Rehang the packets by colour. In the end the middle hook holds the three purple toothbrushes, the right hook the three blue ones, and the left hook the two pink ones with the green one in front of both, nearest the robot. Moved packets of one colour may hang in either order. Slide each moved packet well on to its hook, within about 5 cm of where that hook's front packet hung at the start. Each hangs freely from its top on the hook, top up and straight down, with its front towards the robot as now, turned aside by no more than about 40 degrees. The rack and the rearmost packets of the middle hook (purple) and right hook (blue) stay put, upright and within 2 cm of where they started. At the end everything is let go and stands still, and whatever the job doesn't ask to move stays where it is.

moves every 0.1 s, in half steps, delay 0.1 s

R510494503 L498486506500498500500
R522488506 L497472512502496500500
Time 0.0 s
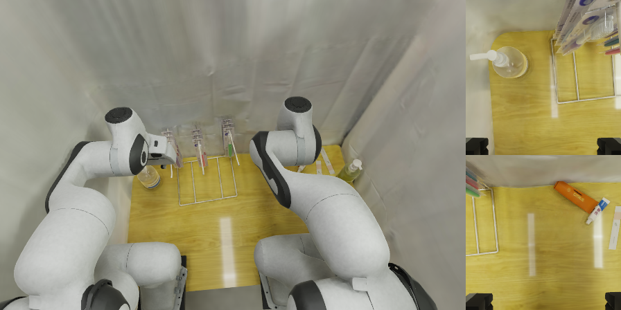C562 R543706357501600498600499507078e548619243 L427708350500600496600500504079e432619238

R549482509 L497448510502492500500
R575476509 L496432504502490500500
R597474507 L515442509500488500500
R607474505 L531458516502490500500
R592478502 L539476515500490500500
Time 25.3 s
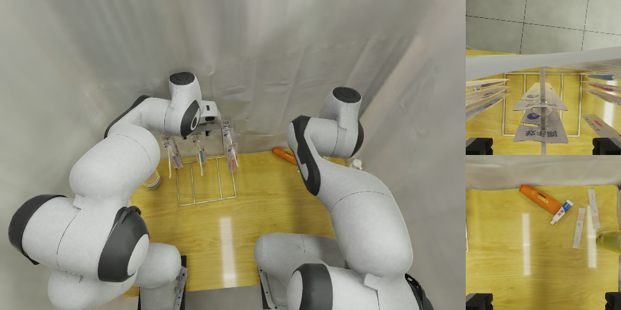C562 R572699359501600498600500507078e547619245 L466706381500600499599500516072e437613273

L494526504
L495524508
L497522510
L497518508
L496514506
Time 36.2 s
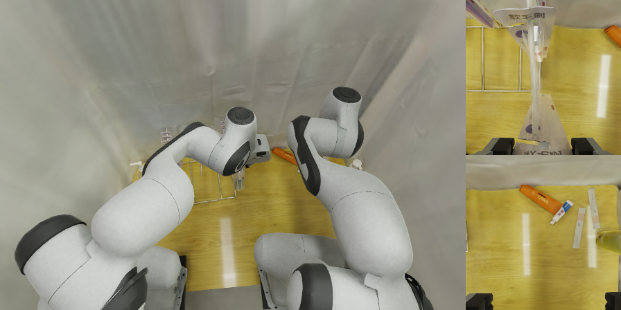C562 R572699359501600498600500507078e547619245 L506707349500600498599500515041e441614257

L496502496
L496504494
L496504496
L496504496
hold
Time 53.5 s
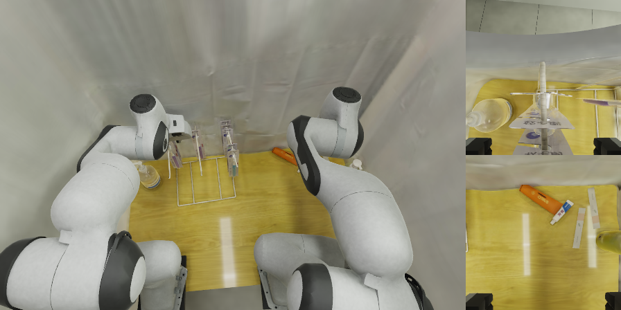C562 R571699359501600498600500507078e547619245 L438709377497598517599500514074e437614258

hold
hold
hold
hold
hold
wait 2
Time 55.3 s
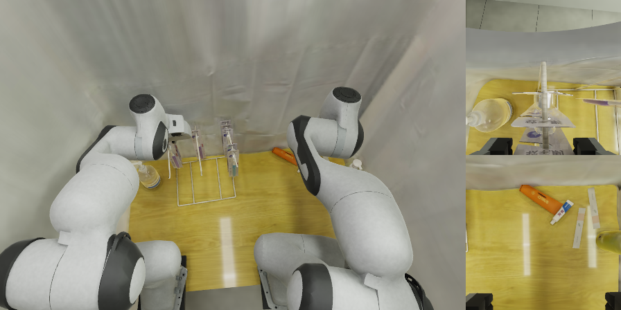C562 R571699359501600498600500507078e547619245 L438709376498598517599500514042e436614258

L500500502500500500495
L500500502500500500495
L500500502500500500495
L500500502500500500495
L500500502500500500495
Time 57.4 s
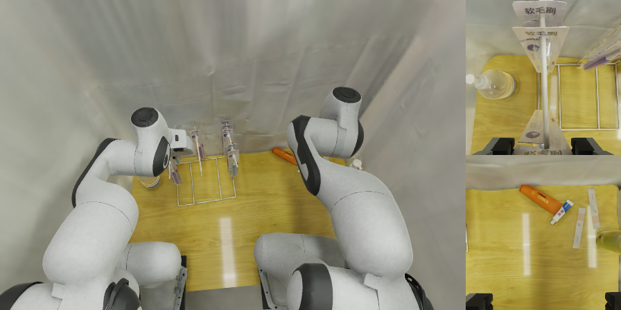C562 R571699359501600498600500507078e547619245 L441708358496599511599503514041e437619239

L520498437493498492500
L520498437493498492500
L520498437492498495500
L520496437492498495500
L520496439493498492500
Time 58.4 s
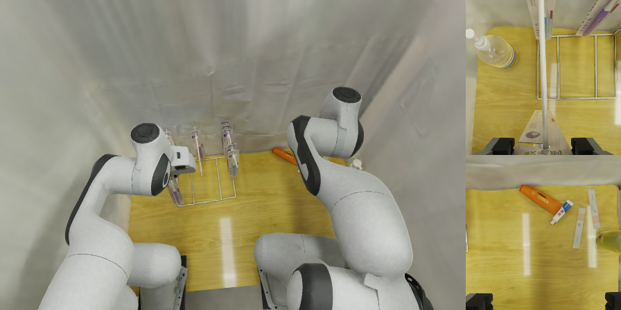C562 R571699359501600498600500507078e547619245 L445707339497600503599503514041e434629221

L548500447500498494500
L566500463506498496500
L585500482512500497500
L598500495514500499500
L592500504514500499500e506498502
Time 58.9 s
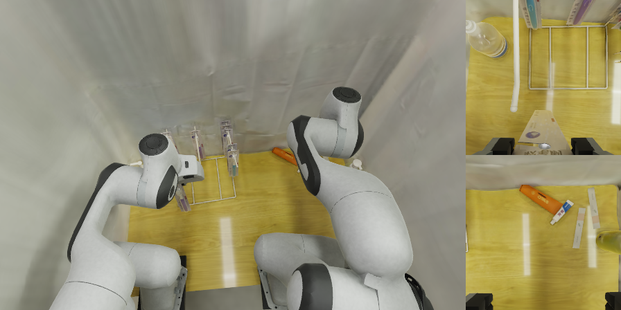C562 R571699359501600498600500507078e547619245 L455707333497600507599502514041e431635214

L589500508514500499500e511492509
L583500510512500497500
L575498511508500497500
L569500513506500496500
L563500516
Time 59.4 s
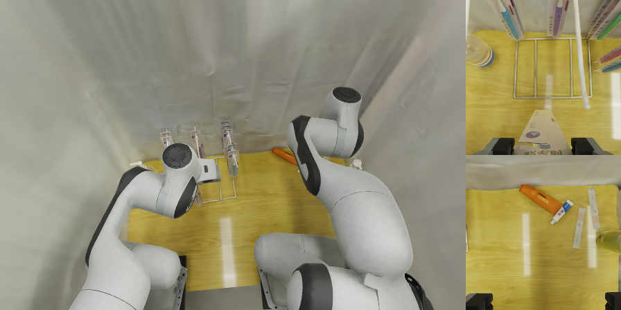C562 R571699359501600498600500507078e547619245 L466707334495598517599502514041e431635214

L557502518500500496500
L550504523496500496500
L544504525494500494500
L538504527494500494500
L532504528492498495500
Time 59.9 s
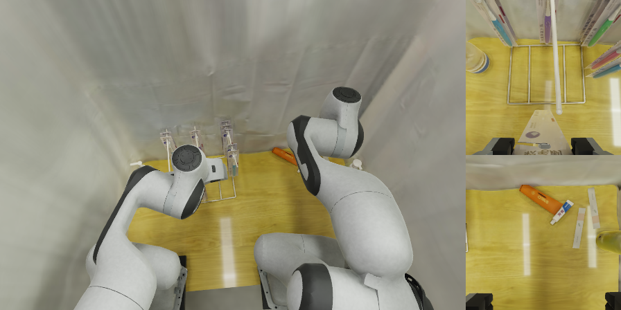C562 R571699359501600498600500507078e547619245 L471706336495598520599502514041e432634215

L526504528492498495500
L520502525494498496500e535472538
L516502525494498496500e534476532
L515502519494500496500
L517500517494500496500
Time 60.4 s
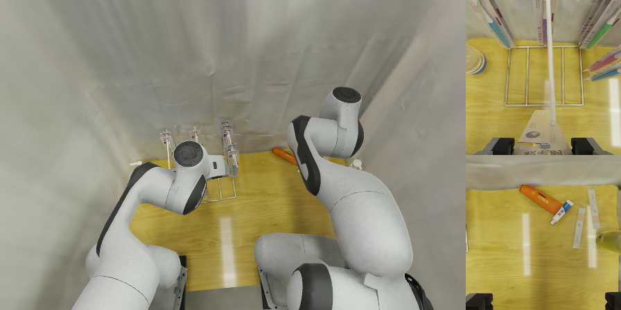C562 R571699359501600498600500507078e547619245 L471707339495598520599502516041e433631218

L521502515494502494500
L521502513494502494500
L521502513494502494500
L521502513494502496500
L517502513494504496500
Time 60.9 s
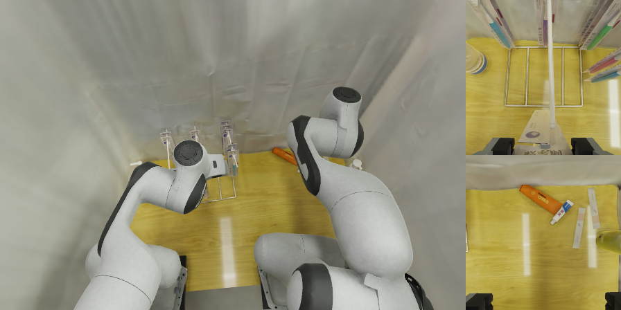C562 R571699359501600498600500507078e547619245 L472706339496598519599501516041e434631219

L513502511494504498500
L507502508
hold
hold
L498498494
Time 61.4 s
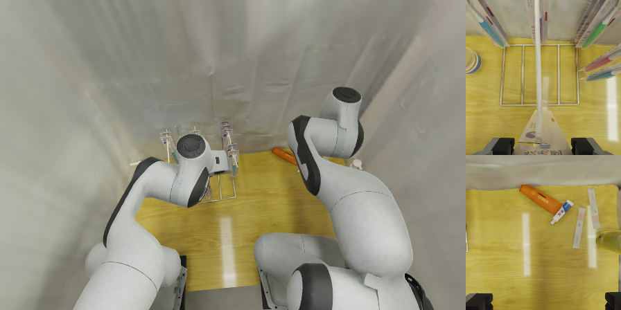C562 R571699359501600498600500507078e547619245 L474707341497599516599500514041e437628222

L498498494
L498498494
L498498494
L498498494
L498498494
L498498494
L498498494
L498498494
L496498494
L496500494
L496502494
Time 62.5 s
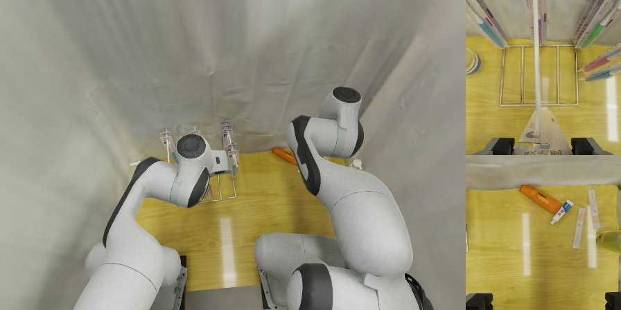C562 R571699359501600498600500507078e547619245 L474706341497598517599500514041e436629222

L498502496
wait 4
L502502504
L503502508
L503502512
L503502514
L503502518
L501502522
L498502524
L494502526
L494502526
L496502526
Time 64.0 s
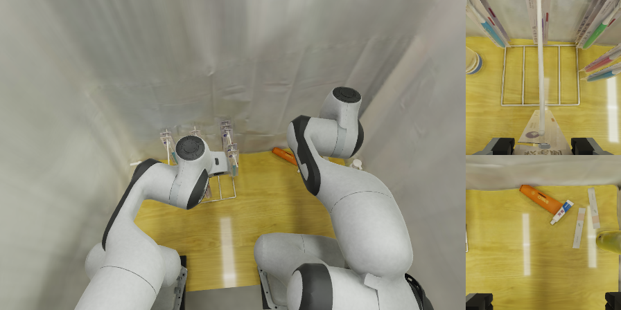C562 R571699359501600498600500507078e547619245 L473707341497598517599500515041e436629221

L498502526
L500502524
L500502524
L500502524
L500502522
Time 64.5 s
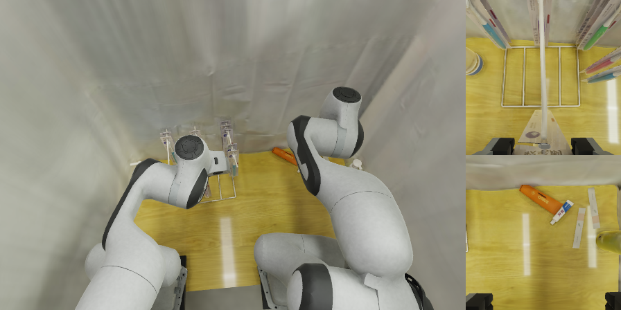C562 R571699359501600498600500507078e547619245 L472707342497598518599500515041e437629222

L501504518
L503502512
L502502506
hold
hold
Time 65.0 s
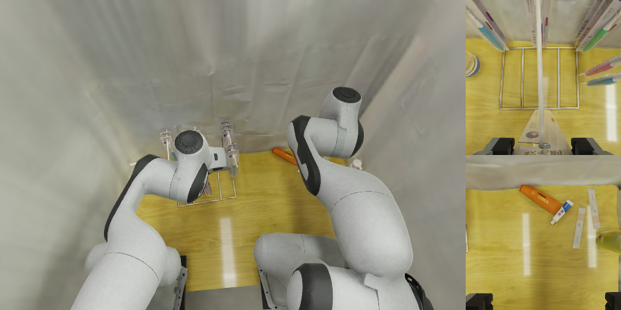C562 R571699359501600498600500507078e547619245 L473707344498599516599500514041e438626225

L498496496
L498496496
L498496494
L498498494
L498498494
L498498494
L498498494
L498498494
L498498494
L498498494
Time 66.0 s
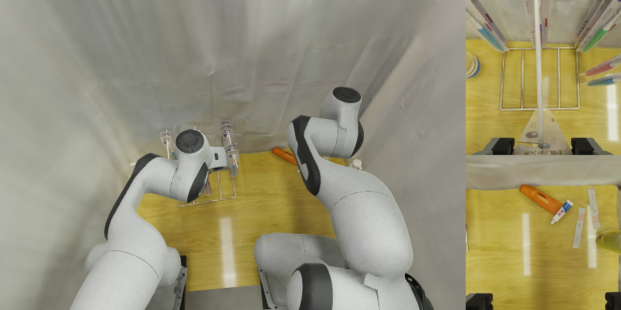C562 R571699359501600498600500507078e547619245 L473707344498599517599500514041e438626226

L498500494
L500502494
L500504494
L500504496
L502502496
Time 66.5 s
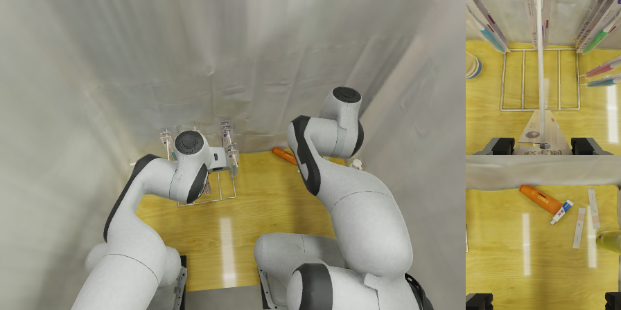C562 R571699359501600498600500507078e547619245 L472707344497598517599500514041e438627225

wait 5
L503502508
L505506516
L504506530
L503508542
L502508556
L501510566
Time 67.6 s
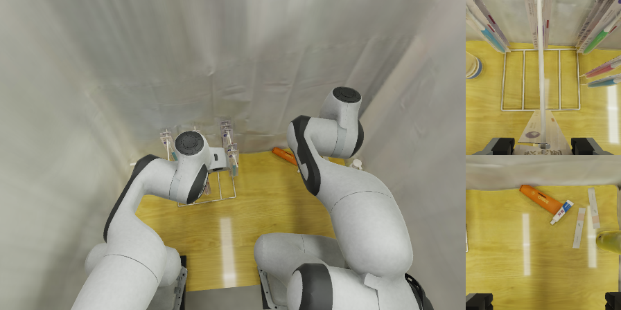C562 R571699359501600498600500507078e547619245 L472707345497598518599500515041e438626226

L501512574
L503514578
L503514580
L503514580
L503514580
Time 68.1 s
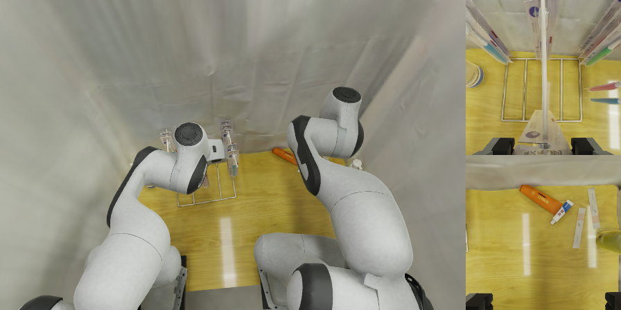C562 R571699359501600498600500507078e547619245 L470707353496598519599501517041e441622234

L501514580496504498500
L501514580496504498500
L499514580496504498500
L499514580496506496500
L499514580498506496500
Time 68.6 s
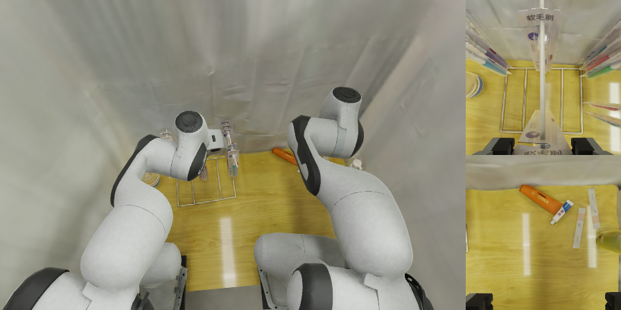C562 R571699359501600498600500507078e547619245 L469707362495598518598502517041e443618244

L497516580498506496500
L497516580498506496500
L499516566496506496500
L498516562496506496500
L498516560496506496500
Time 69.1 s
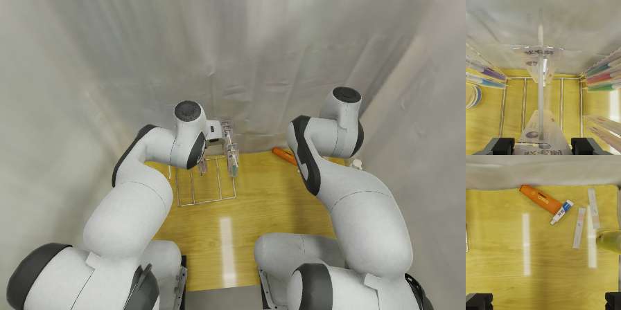C562 R571699359501600498600500507078e547619245 L468707370496598518598501517041e444616252

L498514558498506498500
L496514554498506498500
L496516552498506496500
L495518548498504496500
L491518545498506496500
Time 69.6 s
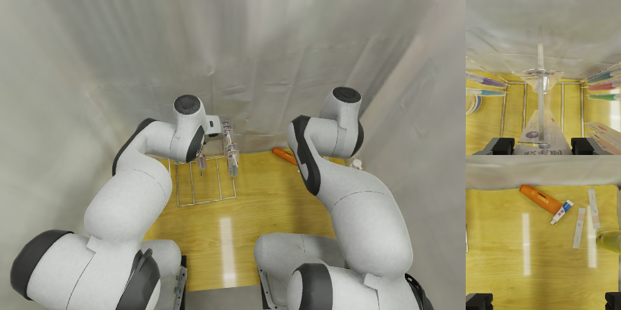C562 R571699359501600498600500507078e547619245 L467707374495598518599502517041e443615257

L487518541498506496500
L486516537500506496500
L490514535500506496500
L494514532500506496500
L496514530498506496500
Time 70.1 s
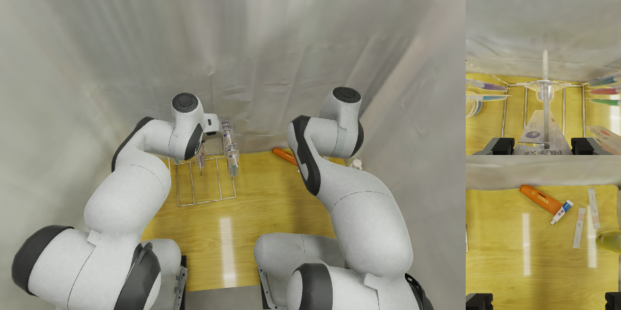C562 R571699359501600498600500507078e547619245 L466707376495598518599501517041e443615259

L496514530498504496500
L496514530498504496500
L496514526
L499514520
L503512512
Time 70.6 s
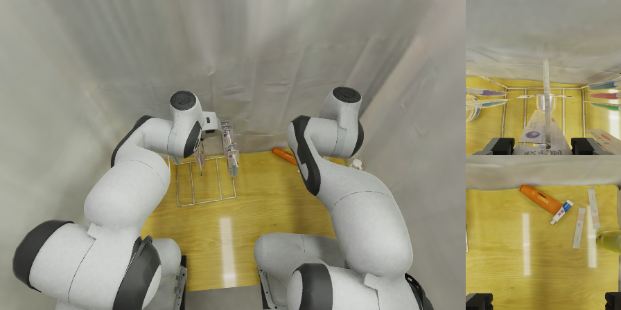C562 R571699359501600498600500507078e547619245 L465708379497598517599500515041e443614262

L504506504
hold
L502498494
L499498492
L499496492
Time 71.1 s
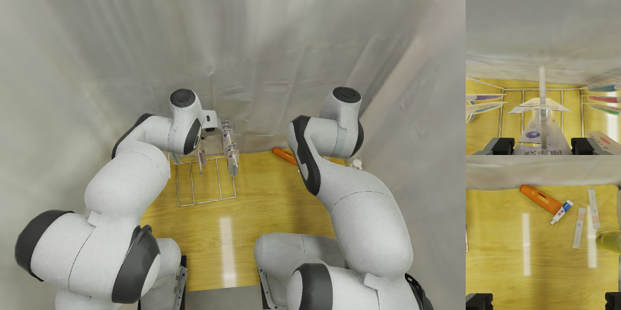C562 R571699359501600498600500507078e547619245 L466710381498599517599500514041e443614265

L499496492
L497496492
L497496492
L497496492
L497496492
L495498492
L495498492
L496498494
L498500496
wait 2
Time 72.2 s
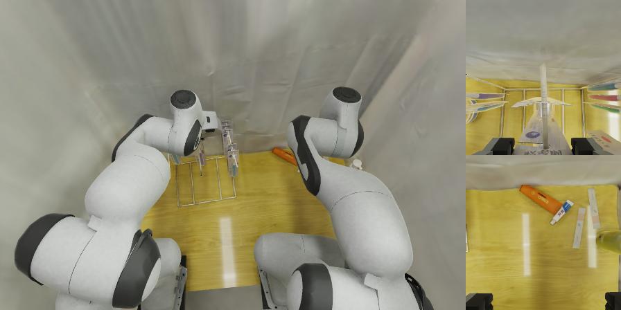C562 R571699359501600498600500507078e547619245 L465709380497598517599500515041e443614264

hold
hold
L502500502500500500533
L502500502500500500533
L500486500504500500523
L500474500506500502500
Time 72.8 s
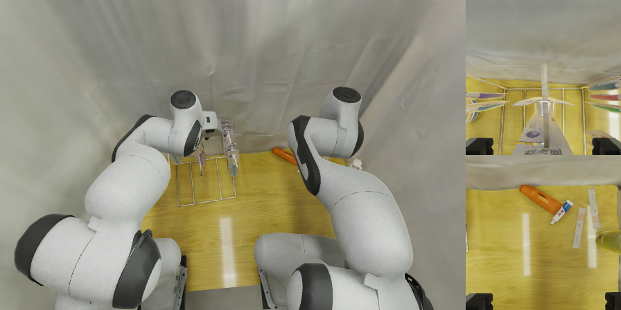C562 R571699359501600498600500507078e547619245 L465709380497598517599500515074e443614262

L501450492512500501500
L503432486516500503500
L484436477518500503500
L468450468518500501500
L440476468516500501500
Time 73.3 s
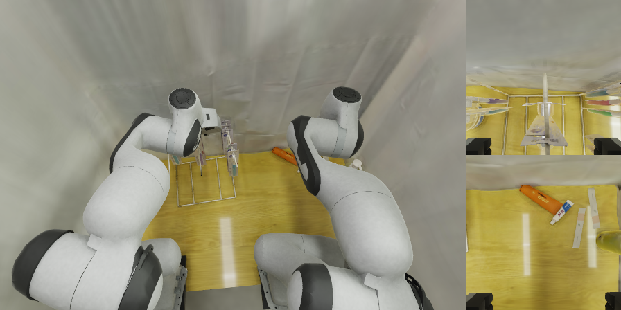C562 R571699359501600498600500507078e547619245 L464700379494596526599502515074e444615255

L418494474514502499500
L429504483512504497500
L425506491512506497500
L422504495512506497500
L432500499512506497500
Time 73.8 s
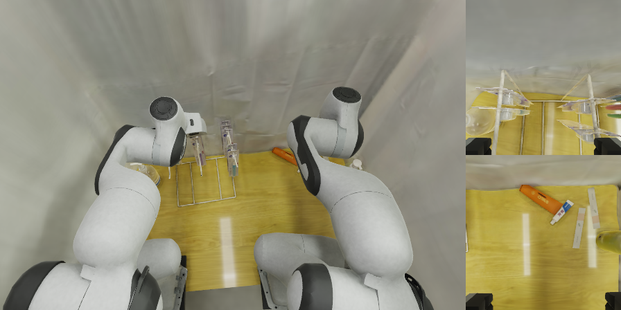C562 R571699359501600498600500507078e547619245 L449699376493595532599502517074e444617247

L438502500510506497500
L446504502510506499500
L458518507508506499500
L467528512508504499500
L477526512506504500500
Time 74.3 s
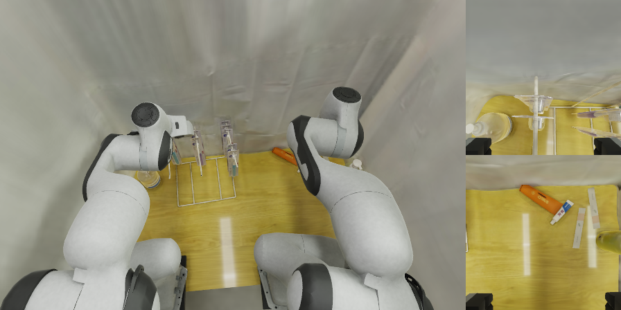C562 R571699359501600498600500507078e547619245 L440701376493593536599501517074e443617246

L485530517502506498500
L492532523502506498500
L494534528500506498500
L494534530500506498500
L494534530
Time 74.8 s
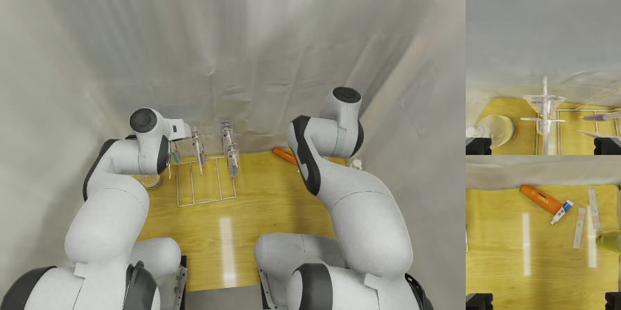C562 R571699359501600498600500507078e547619245 L438704376493593537598501517074e443617248

L496530530
L496526528
L498522528
L498520530
L498518532500506500500
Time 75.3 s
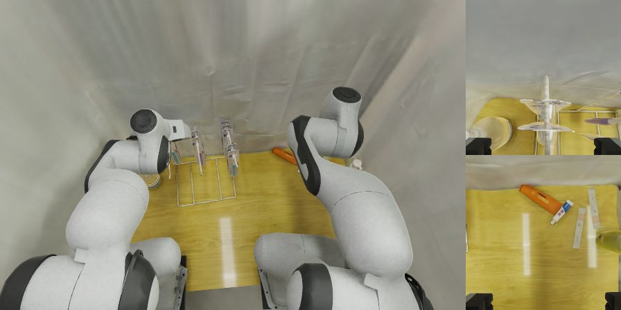C562 R571699359501600498600500507078e547619245 L437707378493593537598500517074e442616251

L498514530500506500500
L498512528500506500500
L498510526500506500500
L500508526500506500500
L500508526500506500500
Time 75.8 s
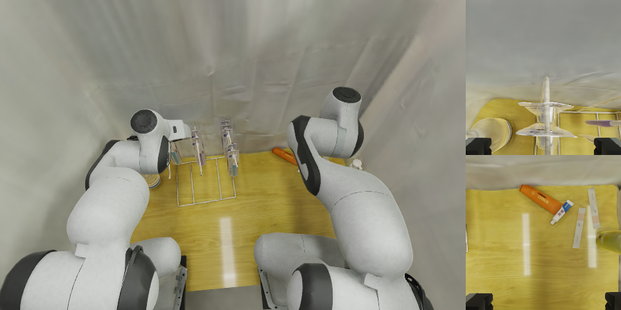C562 R571699359501600498600500507078e547619245 L437708379494593537599500517074e442615254

L500508522
L499508518
L501506510
L500502504
hold
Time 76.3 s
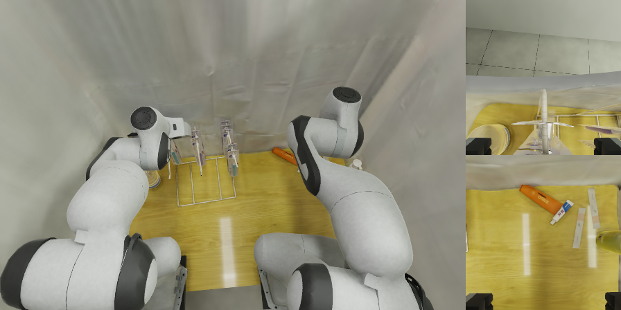C562 R571699359501600498600500507078e547619245 L437710382495593537599499515074e441614258

L500496494
L500496494
L500496494
L500496494
L500496494
L498496494
L498496494
L498496494
L498496494
L497498492
L499500492
L499502492
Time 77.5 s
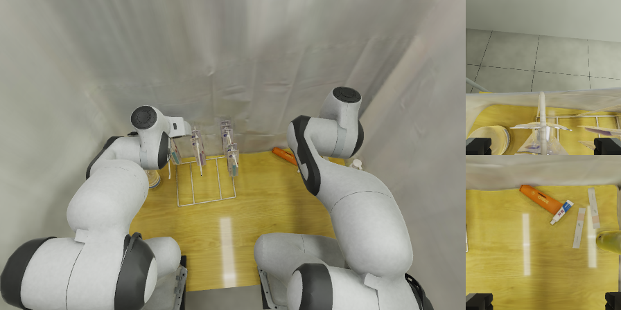C562 R571699359501600498600500507078e547619245 L437709382495593537599500515074e441614258

L500502494
hold
hold
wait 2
L502500502500500500495
L502500502500500500495
